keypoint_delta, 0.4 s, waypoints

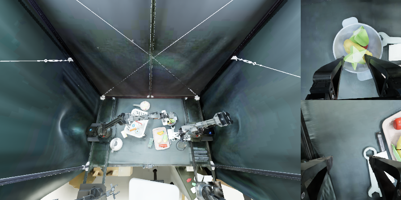R 304 1138 135, 6 96 -28, -97 12 22, 56. L 214 1197 361, 58 80 11, 6 9 -99, 41. Camera 1269, 2 90 44, 100 -2 0

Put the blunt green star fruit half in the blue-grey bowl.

R500499500496501500504500498 L505507501497497541502504461
